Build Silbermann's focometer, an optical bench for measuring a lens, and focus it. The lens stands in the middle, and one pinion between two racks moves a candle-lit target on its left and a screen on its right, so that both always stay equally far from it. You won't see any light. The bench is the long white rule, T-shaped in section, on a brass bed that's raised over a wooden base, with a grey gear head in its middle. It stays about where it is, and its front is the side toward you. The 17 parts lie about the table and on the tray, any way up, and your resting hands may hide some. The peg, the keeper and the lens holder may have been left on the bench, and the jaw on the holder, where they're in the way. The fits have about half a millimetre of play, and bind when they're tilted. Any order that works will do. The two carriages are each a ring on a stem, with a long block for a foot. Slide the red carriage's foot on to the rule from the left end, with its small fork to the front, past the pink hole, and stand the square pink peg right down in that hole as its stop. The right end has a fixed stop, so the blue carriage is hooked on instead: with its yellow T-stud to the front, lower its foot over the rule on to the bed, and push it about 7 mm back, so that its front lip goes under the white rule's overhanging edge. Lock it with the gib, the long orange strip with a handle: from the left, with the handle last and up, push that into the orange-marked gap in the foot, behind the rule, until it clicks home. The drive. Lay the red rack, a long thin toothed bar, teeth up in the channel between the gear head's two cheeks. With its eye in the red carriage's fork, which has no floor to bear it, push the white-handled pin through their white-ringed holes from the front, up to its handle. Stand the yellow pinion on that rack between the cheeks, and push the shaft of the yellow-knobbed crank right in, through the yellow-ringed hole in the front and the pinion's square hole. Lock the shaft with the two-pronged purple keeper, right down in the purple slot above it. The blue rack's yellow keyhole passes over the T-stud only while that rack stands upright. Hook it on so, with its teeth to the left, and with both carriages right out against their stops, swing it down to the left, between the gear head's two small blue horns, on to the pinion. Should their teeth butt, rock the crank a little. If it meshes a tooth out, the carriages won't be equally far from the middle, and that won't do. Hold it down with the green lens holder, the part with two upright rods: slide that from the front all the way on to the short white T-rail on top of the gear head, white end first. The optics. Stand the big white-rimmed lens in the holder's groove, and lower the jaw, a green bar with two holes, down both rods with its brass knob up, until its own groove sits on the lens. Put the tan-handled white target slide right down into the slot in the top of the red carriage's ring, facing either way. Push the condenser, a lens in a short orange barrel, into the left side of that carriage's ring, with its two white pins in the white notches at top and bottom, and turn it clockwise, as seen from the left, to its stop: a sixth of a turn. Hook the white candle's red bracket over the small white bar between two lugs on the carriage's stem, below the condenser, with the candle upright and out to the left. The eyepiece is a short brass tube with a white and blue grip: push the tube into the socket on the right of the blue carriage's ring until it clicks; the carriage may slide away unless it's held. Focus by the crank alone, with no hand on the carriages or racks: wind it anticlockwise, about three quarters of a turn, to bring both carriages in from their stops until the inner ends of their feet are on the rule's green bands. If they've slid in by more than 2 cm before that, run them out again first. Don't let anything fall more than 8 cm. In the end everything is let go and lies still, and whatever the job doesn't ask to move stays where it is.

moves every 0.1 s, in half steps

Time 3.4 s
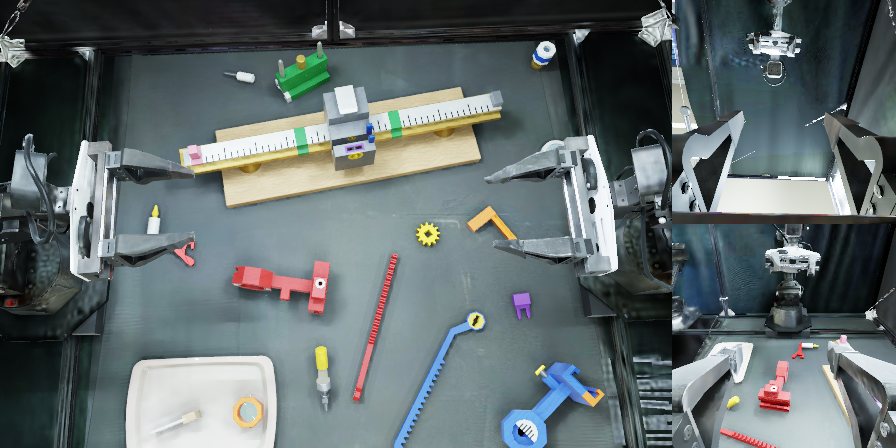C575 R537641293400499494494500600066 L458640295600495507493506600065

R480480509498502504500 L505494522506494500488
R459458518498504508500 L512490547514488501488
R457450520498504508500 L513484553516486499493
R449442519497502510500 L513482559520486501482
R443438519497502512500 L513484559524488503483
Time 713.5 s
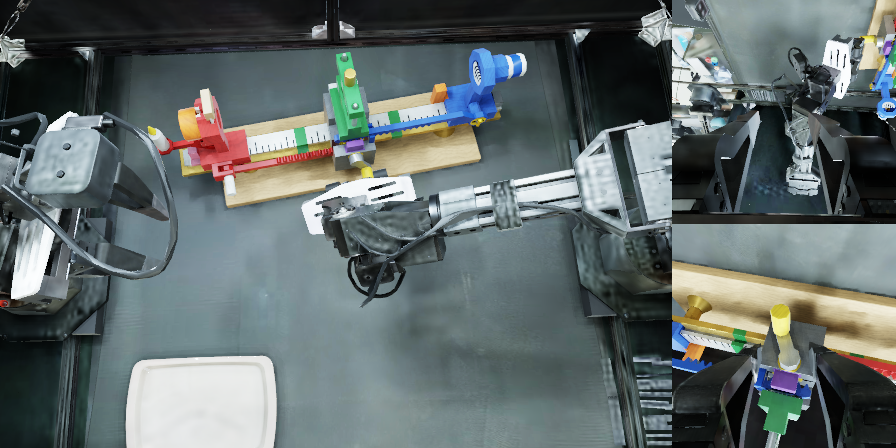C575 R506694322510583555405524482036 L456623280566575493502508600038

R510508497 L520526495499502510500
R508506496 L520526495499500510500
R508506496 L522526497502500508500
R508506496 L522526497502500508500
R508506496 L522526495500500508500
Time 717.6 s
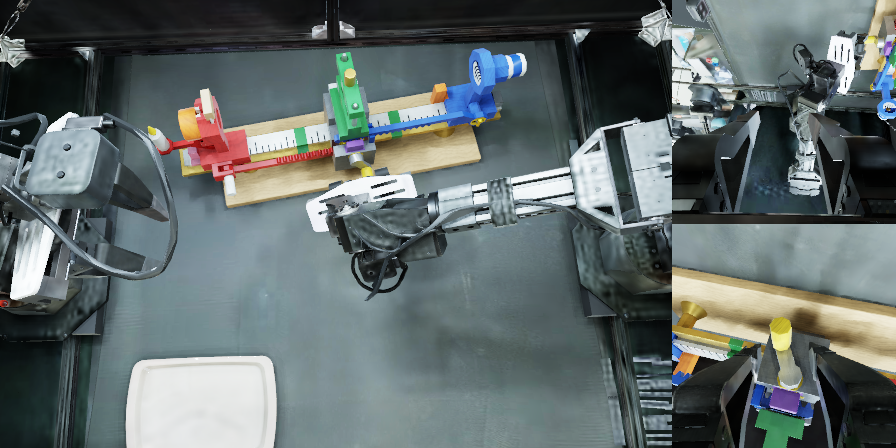C575 R507699324510583555405524481036 L456623280566575493502508600038

R512516509 L522526497502500508500
R510518507 L522526497500500508500
R512520509 L520526495500502508500
R514516507 L522526495500500508500
R512516509 L522526495499500510500
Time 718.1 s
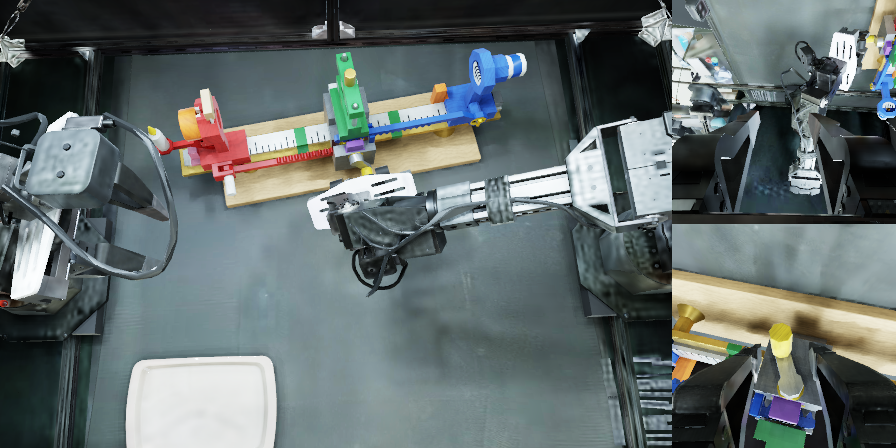C575 R508701326510583555405524481036 L456623280566575493502508600038

R513520511 L520526495499500510500
R512518509 L520526497500500508500
R512514507 L522526497500500508500
R512514505 L522526497502500508500
R512512503 L522526497500500508500
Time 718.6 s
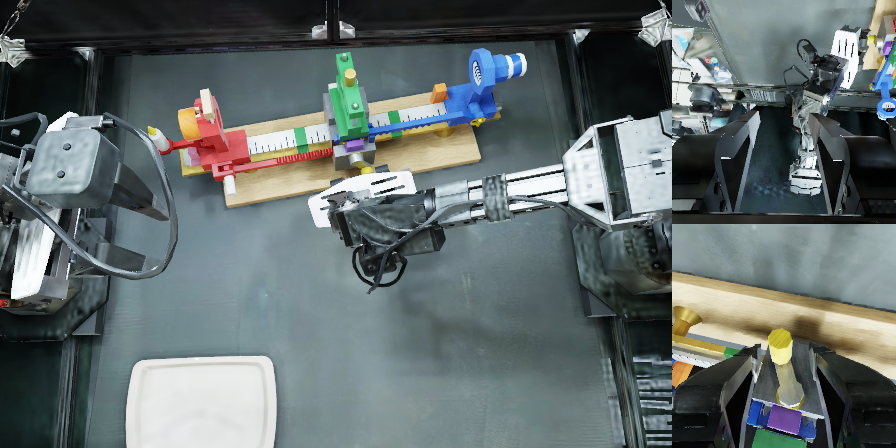C575 R508703327510583555405524481036 L456623280566575493502508600038

R510508503 L522526495500500508500
R510508501 L522524495500500508500
R510508501 L520524495500502508500
R510506501500500498464 L520526495499502510500
R510506501500500498464 L520524497500500508500
R510504501500500498479 L522526499502500508500
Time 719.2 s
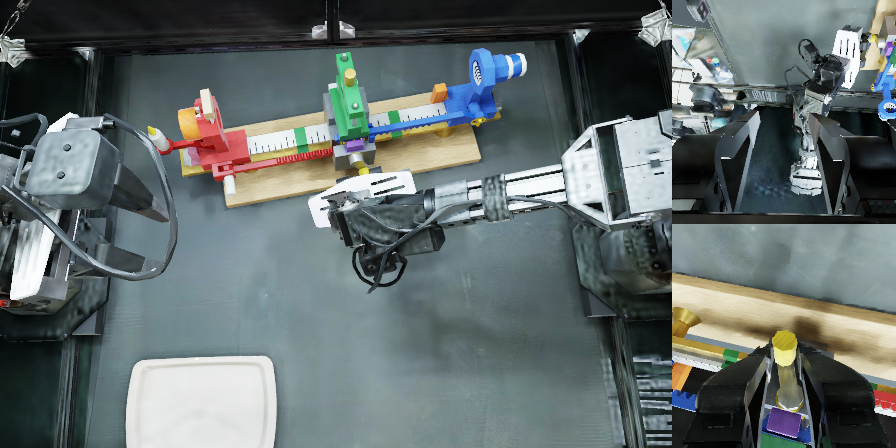C575 R508703327510583555405524480017 L456623280565575492503508600038

R512504501500502496484 L522526497502500508500
R512504501500502496484 L522526497500500508500
R510504501500502498484 L522526497500500508500
R510504501 L522526497500500508500
R510504501 L520526497499500510500
R510504501 L520526497499500510500
R510504501 L522526497500500508500
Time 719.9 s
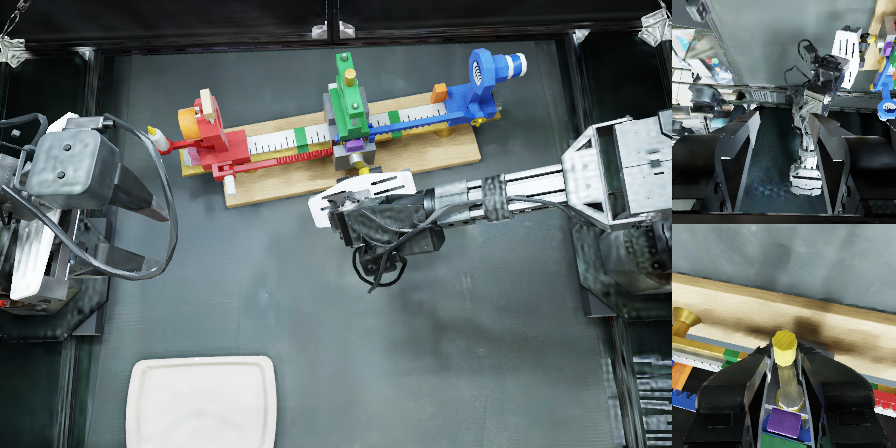C575 R508703327510583555405524480017 L456624280565575492502508600038

R510504501 L522524497502500508500
R510504501 L522526497502500508500
R508504500 L522526497500500508500
R508504500 L522526495500500508500
R506502500 L522526495500500508500
R506502500 L522526495500500508500
R506502500 L520526495500500508500
R506502500 L522526495499500510500
R506502500 L520526495499502510500
R506502498 L520526495500502508500
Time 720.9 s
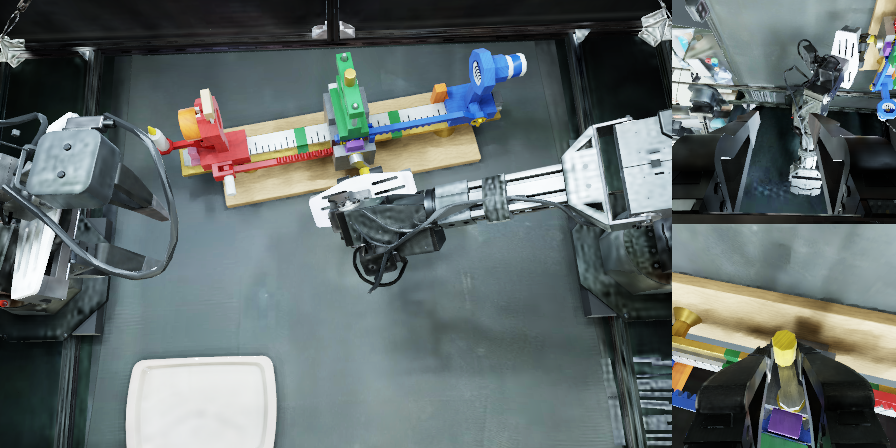C575 R508703327510583556405525481017 L456624280565575493502508600038

R506502500 L522524495500500508500
R506502500 L522524497500500508500
R506502500 L522526497502500508500
R504502500 L522526497502500508500
R504502500 L522526497500500508500
R504502500 L522526495500502508500
R504504498 L522526495500500508500
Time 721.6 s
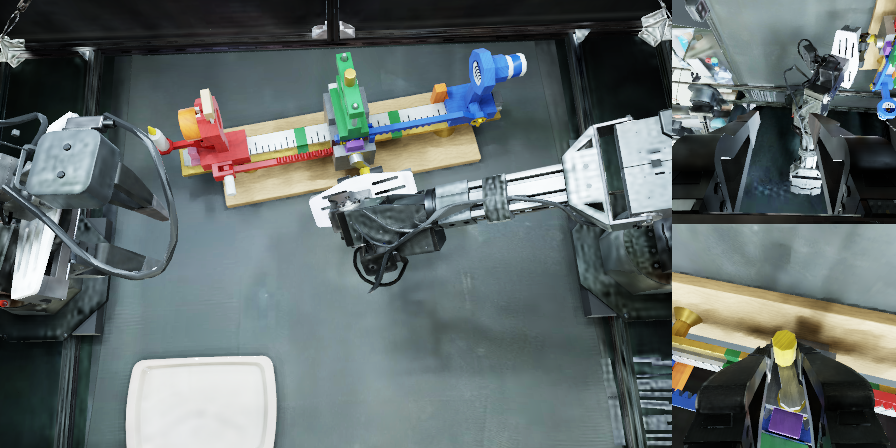C575 R508703327510583556405525481017 L456623280566575493502508600038

R504502498 L522526495500500508500
R504502500 L520524495500500508500
R504502498 L520524497500500508500
R504502500 L520526497500500508500
R506496502 L520526497500500508500
R508486502500500502490 L520524497500500508500
R510482503 L520526497502500508500
R512480505 L522526497499500510500
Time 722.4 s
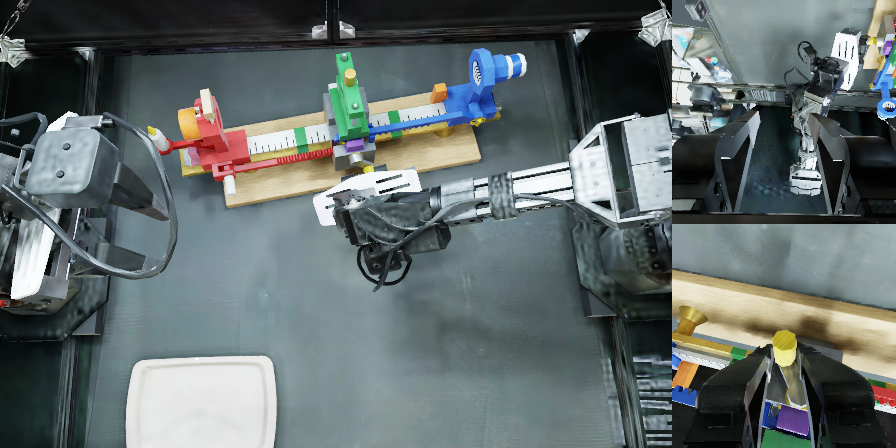C575 R510702327510583555405525481017 L456623280566575493502508600038

R512478505 L522526495499500510500
R508480504 L520526495499500510500
R506478504 L520524497500500508500
R508476504 L522524497500500508500
R506478504 L522526497500500508500
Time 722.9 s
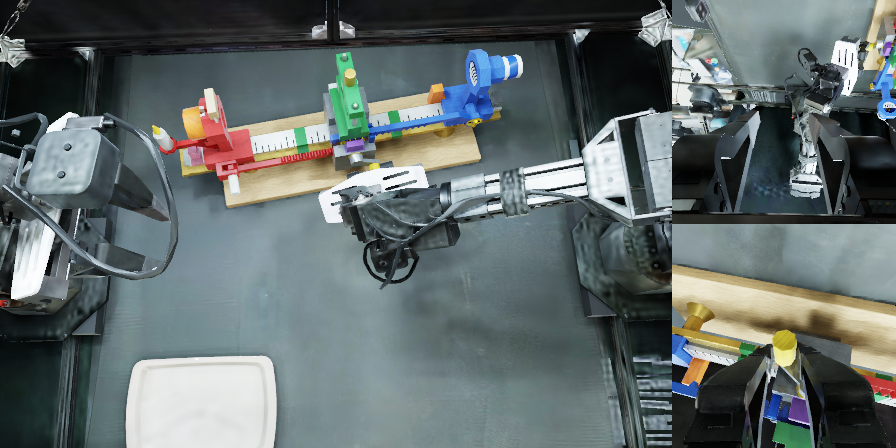C575 R512700328510583555405524480017 L456624280565575493502508600038

R504474504 L522524495500500508500
R500470502 L522526497502500508500
R500470502 L522526497502500508500
R494466502 L522526497500500508500
R494464500 L522526493500502508500
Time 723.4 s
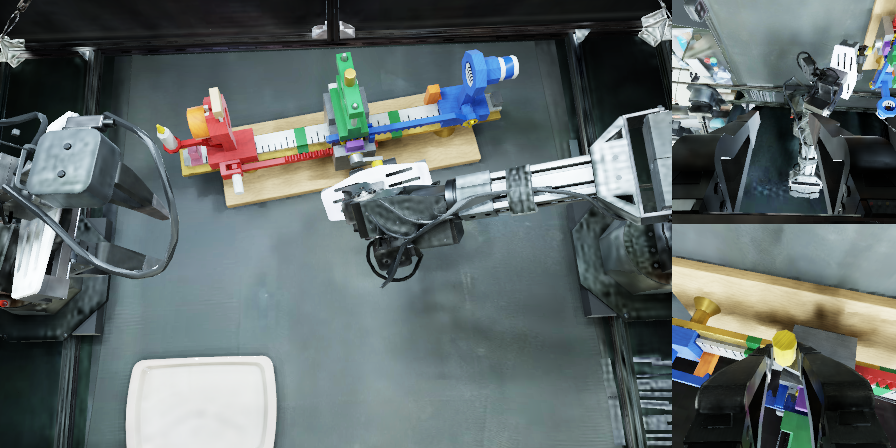C575 R513697328511583555405526480017 L456624280566575493502508600038

R492466500 L522524495500502508500
R488464497 L522524495500502508500
R484462497 L522526497500500508500
R484466497 L522526497502500508500
R480470495502498504490 L522526497502500508500
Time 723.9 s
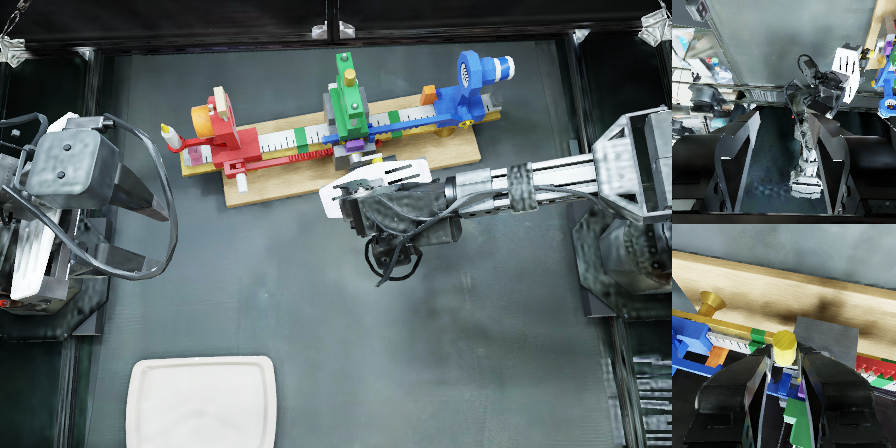C575 R513695328513583555405527482017 L456623280566575493502508600038

R476472495 L522526497500500508500
R470472492 L520526495500500508500
R466472492 L520524497500500508500
R468480494 L520526495499500510500
R464482494502496504490 L520526495499500510500
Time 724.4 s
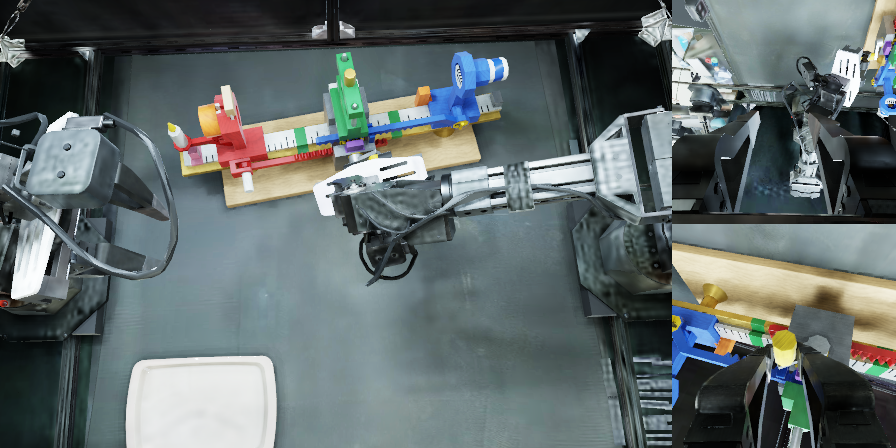C575 R511691327514582555405528483017 L456624280565575493502508600038

R460486492502496504490 L522526497500500508500
R460488494502496506490 L522524497500500508500
R458492492502494506490 L522524497500500508500
R456496492502494506490 L522526495500500508500
R460500492502494506490 L522526495500500508500
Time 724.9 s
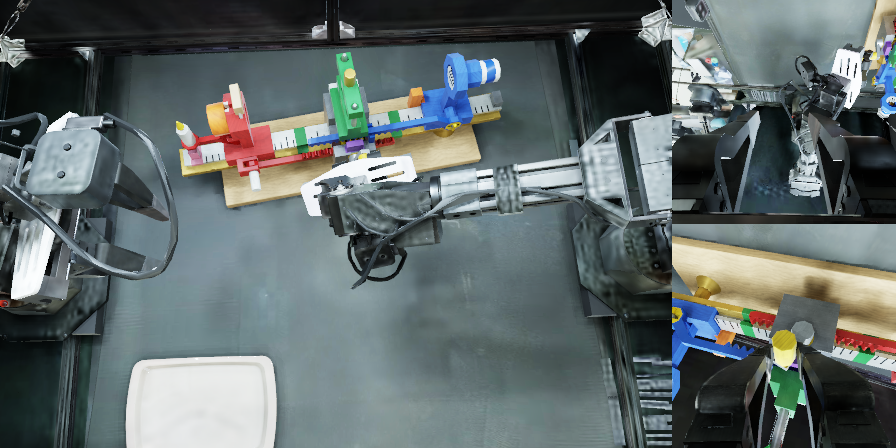C575 R507688327513582556405527482017 L456623280565575493502508600038

R464506492500496504490 L522526497500500508500
R464510494 L522526497500500508500
R470512492 L522526497500500508500
R474516495 L520524497500500508500
R474520495 L520526497500500508500
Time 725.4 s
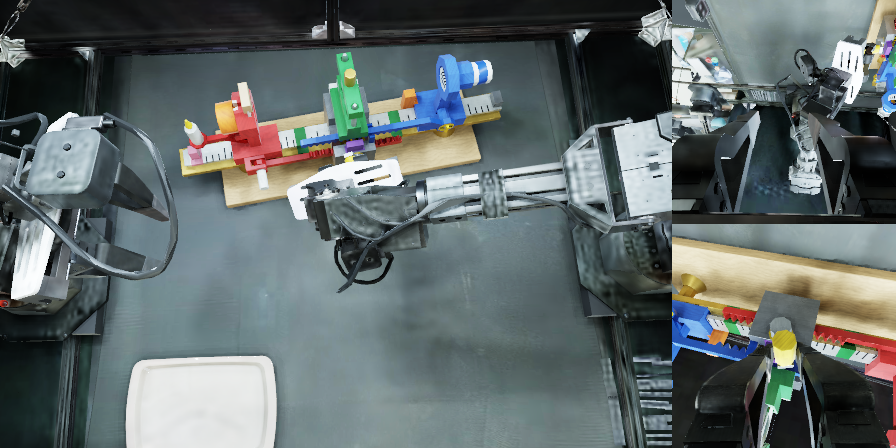C575 R502689326511582556405525482017 L456623280566575493502508600038

R480518497 L520526497500500508500
R482520497 L520524497500500508500
R484522499 L520524497500500508500
R484520497 L520526497500500508500
R488522499 L520524497500500508500
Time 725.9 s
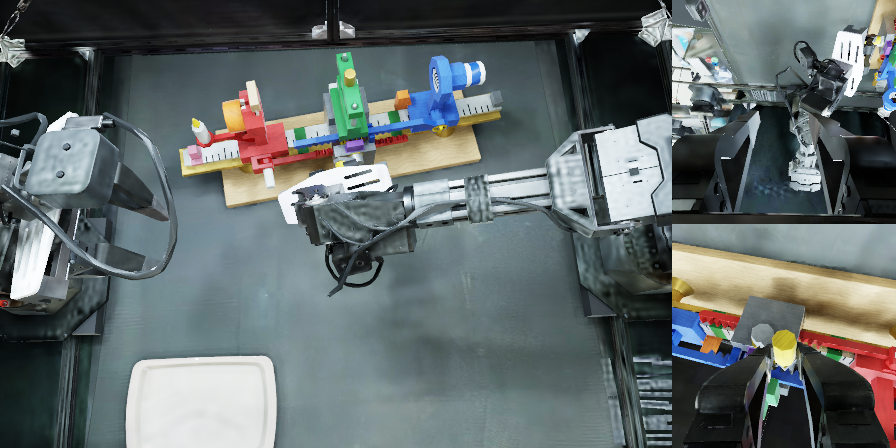C575 R498692325510582556405525481017 L456623280566575493502508600038

R490526499 L520526497500500508500
R492524500 L520526497500500508500
R496522502 L522526497500500508500
R500524502 L522526497499500510500
R502524502 L520526497499500510500
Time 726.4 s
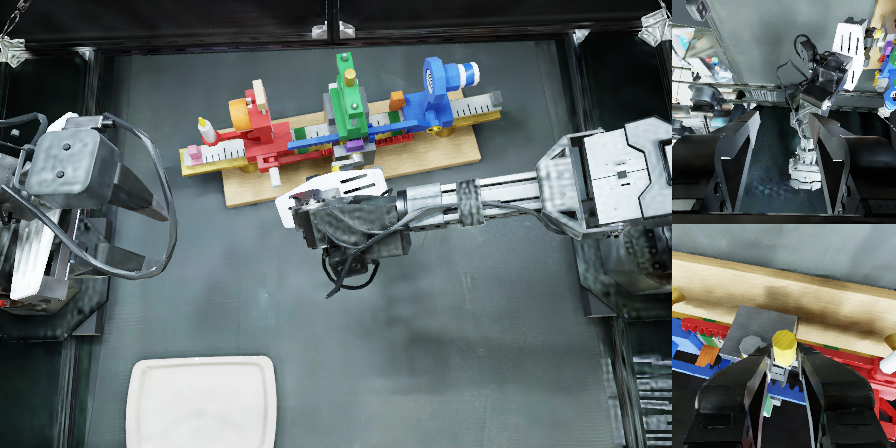C575 R497696325510583556405524480017 L456623280566575492502508600038

R504526504 L522526497502500508500
R506524504 L522526497502500508500
R506522504 L522524497500500508500
R508514506 L522524495500500508500
R506508506502502502490 L522526495500500508500
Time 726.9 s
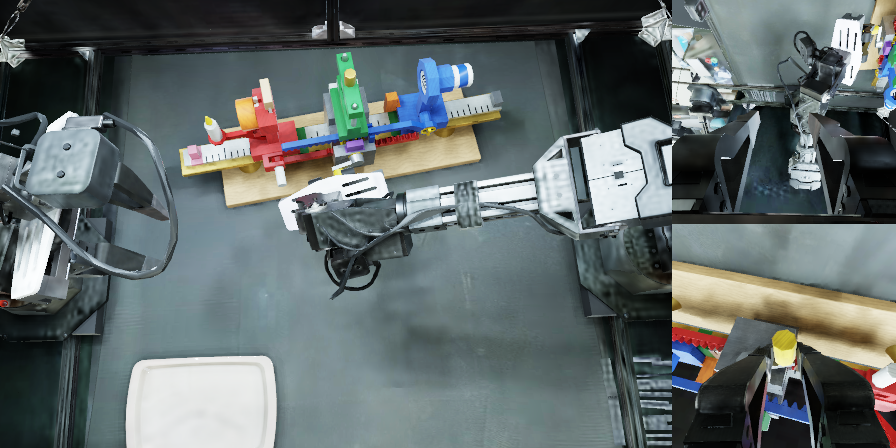C575 R498699325509583555405524480017 L456623280566575493502508600038

R506506506 L522526495500500508500
R506506504 L520526495500502508500
R502504502500500500490 L522526495499502510500
R500504502 L522524495500500508500
L522526497502500508500
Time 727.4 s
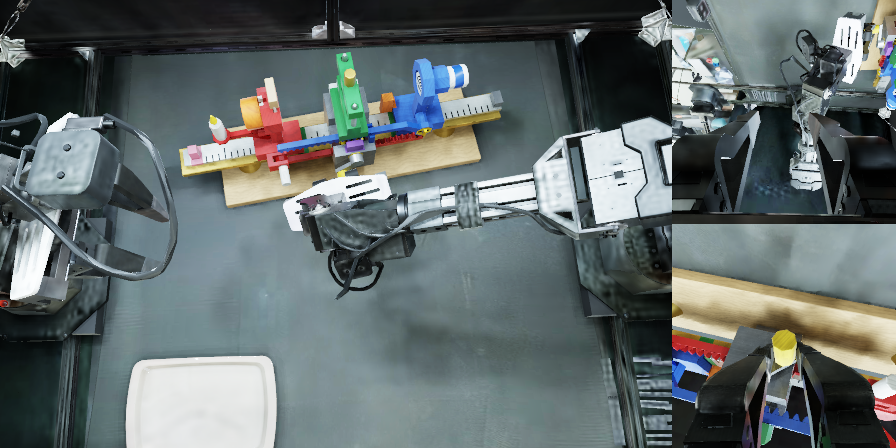C575 R499702325510583555405525480017 L456623280565575492502508600038

L522526497502500508500
L522526497500500508500
R496498502 L522524495500500508500
R496498502 L522526495500500508500
R496498502 L522524495500502508500
R496498502 L520526495500500508500
R496498502 L522526497500500508500
R496498502 L520524495500500508500
R496498502 L522526497500500508500
L520526495500502508500
L520524497500500508500
L520524497500500508500
L522524497502500508500
L520526497502500508500
L520526497500500508500
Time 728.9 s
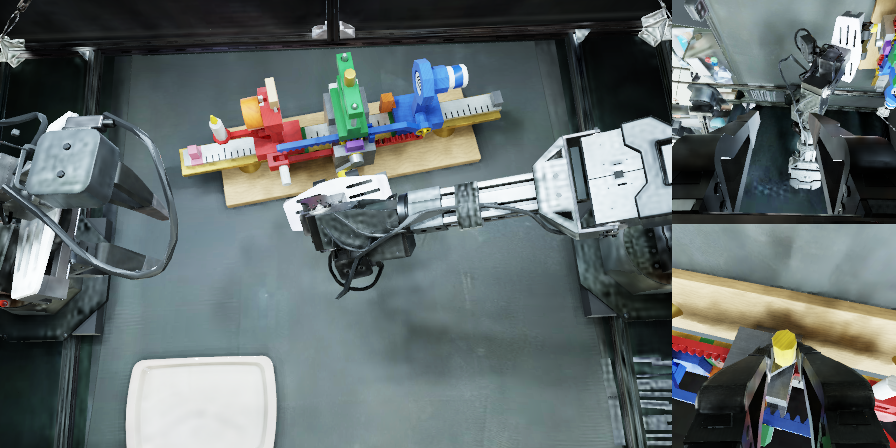C575 R499702325510583555405525481017 L456623280566575493502508600038

L520524495500500508500
L520524495500500508500
L522526495499500510500
L522526495499502510500
L520526495500502508500
L522526497502500508500
L522524497502500508500
L522526497500500508500
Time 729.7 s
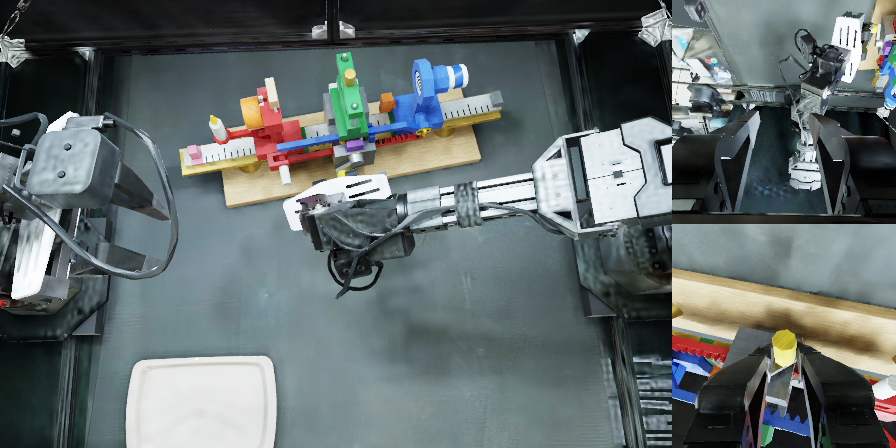C575 R499702325510583555405525481017 L456624280566575493502508600038

L520526495500500508500
L522526495500500508500
R500500500500500500518 L520526495499502510500
R500500500500500500518 L520526495499502510500
R500500500500500498514 L522526497500500508500
R500498496 L522524497502500508500
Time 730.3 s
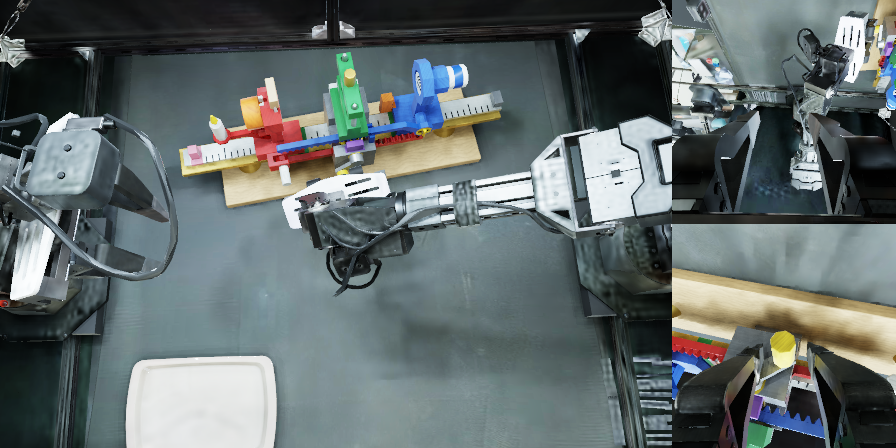C575 R499702326510583555405524481033 L456624280565575492502508600038

R502498494 L522526497502500508500
R502498494 L522524497500500508500
R502496494 L522526495500500508500
R502496494 L522526497500500508500
R502496494 L522526495500500508500
R502496494 L522526497500500508500
R502496494 L522526497500500508500
R500496494 L522526497500500508500
R500496494 L520526497499500510500
R500496494 L520524497500500508500
R500498494 L522526497500500508500
R502500494 L522526497500500508500
R500498494 L522526497500500508500
R500498494 L520526497502500508500
R500498494 L520524497500500508500
R500498494 L520524497500500508500
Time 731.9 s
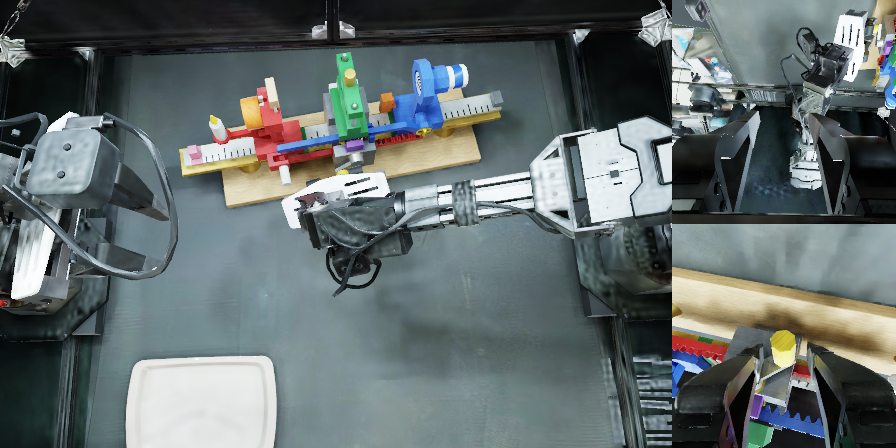C575 R499702326511583555405525481033 L456623280566575493502508600038

R500498494 L520524497500500508500
R500498494 L520526497500500508500
R502500496 L520526497500500508500
R500498496 L520524497500500508500
R500498496 L520524497500500508500
R500498496 L522526497500500508500
R500498496 L522526497499500510500
R500498496 L520524497500500508500
R500498496 L520526497502500508500
L522526497500500508500
L522526497499500510500
L522526497499500510500
R495476490500498504500 L522526497500500508500
R489454481500498506500 L522524497500500508500
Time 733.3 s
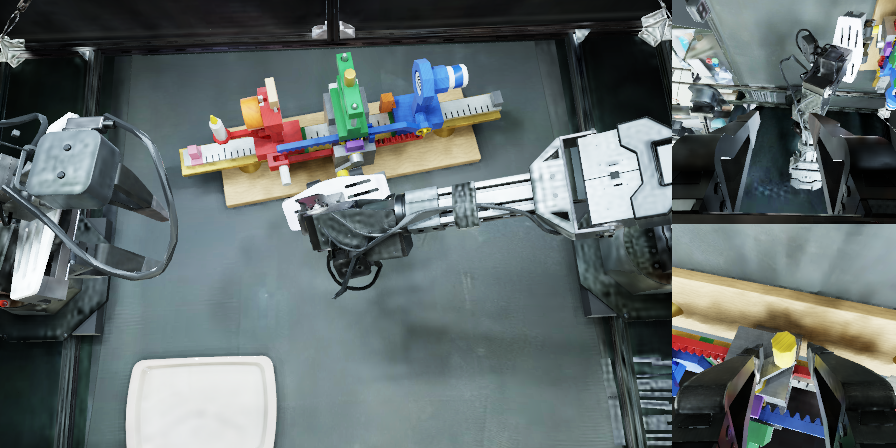C575 R499701325511582556405526481033 L456624280565575492502508600038

R490438463500500506500 L522524497500500508500
R492430452 L522526497502500508500
R497434436 L522526497500500508500
R500436426 L522526497500500508500
R501446434500500502500 L522526497500500508500
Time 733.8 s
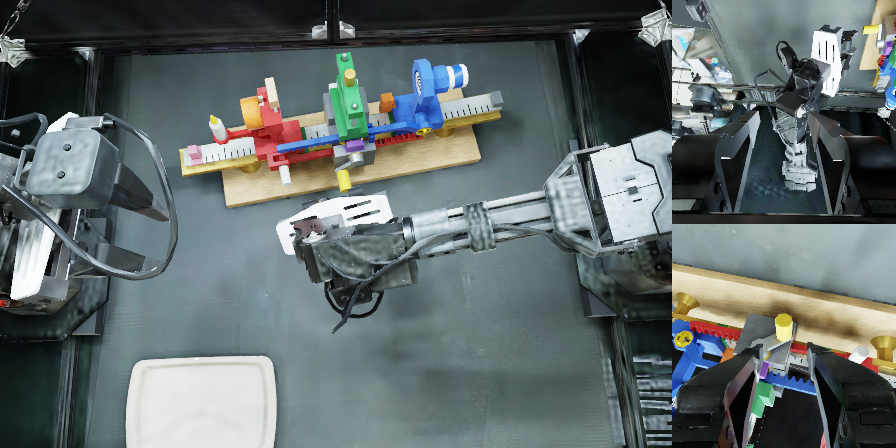C575 R498690313510582556405525480033 L456623280565575493502508600038

R501456448 L522524497500500508500
R500466464 L522524497500500508500
R501474474 L522526497500500508500
R501480482 L522526497500500508500
R499484484500502502500 L522524497500500508500
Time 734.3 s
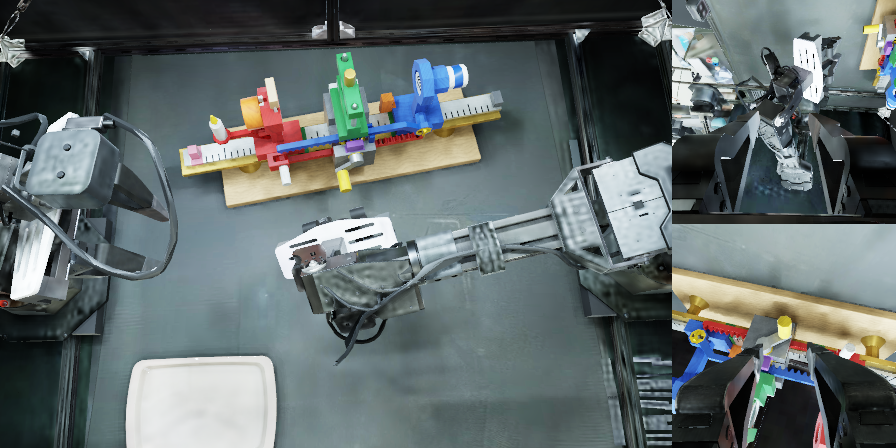C575 R499686305511582556405526480033 L456623280566575492502508600038

R499488484 L520526497502500508500
R501494484500502500500 L520526497502500508500
R499498488 L520524497500500508500
R498496492 L520524495500500508500
R498492498500502502500 L520524495500500508500
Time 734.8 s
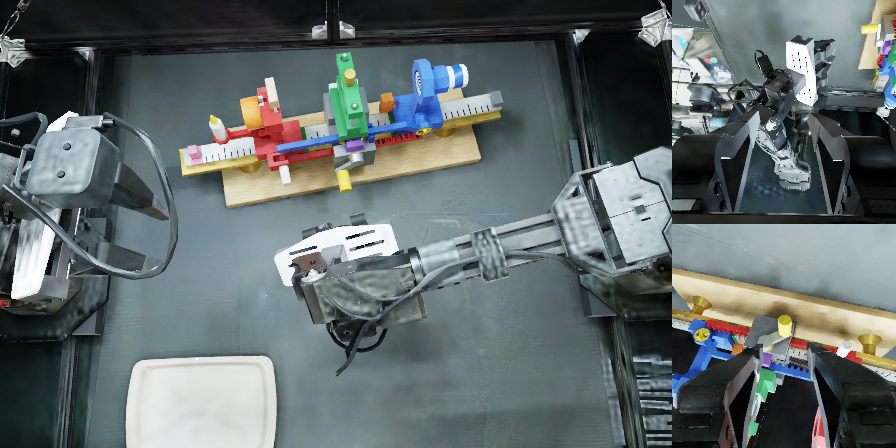C575 R499684303511582556405526480033 L456623280566575493502507600038

R500496500 L522526495499500510500
R498498500 L520526495499500510500
L520526495500500508500
L522524495500502508500
L522524495500502508500
L522526495500500508500
L522524497500500508500
